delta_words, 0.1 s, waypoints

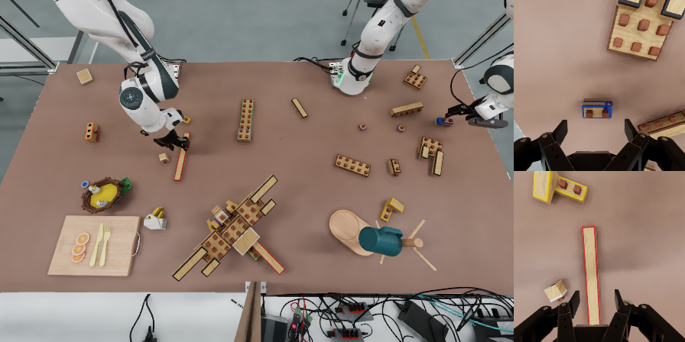R -365 846 417, 3 100 2, 100 -3 -9, 60. L 928 858 577, 4 97 26, -99 0 17, 89. Camera 939, -2 94 34, 100 2 0

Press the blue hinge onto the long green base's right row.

R left 14 down 13 tipnear 1 ccw 1 tipleft 1 close 1 L down 1 tipaway 0 open 1
